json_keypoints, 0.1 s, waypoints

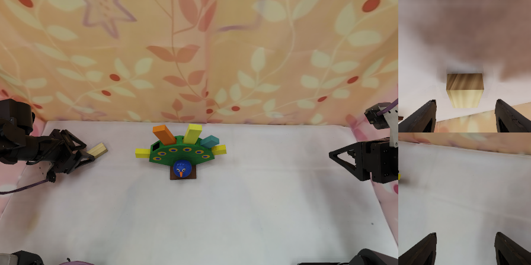R 228 -302 191, 50 35 -79, 25 -93 -26, 49. L 313 328 33, 34 -37 -86, 76 65 1, 50. Camera 53 3 574, 52 -1 -86, -1 -100 0
{"right": {"points": [167.9, -343.5, 286.1, 219.1, -269.2, 199.8, 236.3, -334.0, 182.1]}, "left": {"points": [273.1, 372.6, 136.9, 340.0, 350.6, 33.7, 286.9, 304.9, 32.7]}}

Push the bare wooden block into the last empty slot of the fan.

{"right": {"points": [168.3, -343.4, 286.4, 219.2, -268.9, 199.9, 236.6, -334.4, 182.1]}, "left": {"points": [273.0, 370.4, 125.4, 340.0, 347.6, 22.3, 287.1, 302.0, 21.7]}}
